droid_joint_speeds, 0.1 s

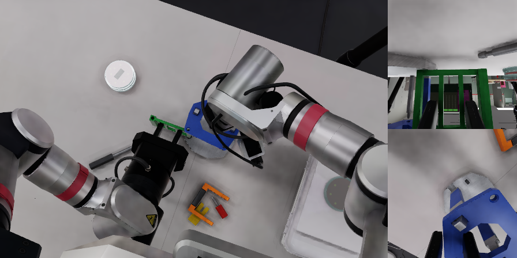R joints -87 -22 86 -66 105 -67 -63, 360 4 124, -1 0 -100, -66 75 0, 23. L joints -51 33 -106 -93 -31 83 142, 288 121 69, 83 -2 -56, 3 100 -1, 31. Camera 165 19 1067, 15 5 -99, 33 -94 0

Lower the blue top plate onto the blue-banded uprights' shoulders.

[0.02, 0.01, 0.01, 0.03, 0.00, 0.02, -0.02, 1.00, 0.00, 0.00, 0.00, 0.00, 0.00, 0.00, 0.00, 1.00]
